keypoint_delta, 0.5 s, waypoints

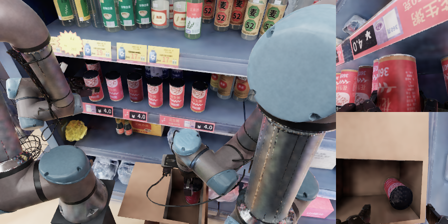R 86 762 455, 12 97 21, 14 -22 96, 88. L -326 585 816, 76 34 55, -58 1 81, 66. Camera 373, 0 67 74, 100 0 0

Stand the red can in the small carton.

R478305590479490463483523468 L637500403573500403497501456
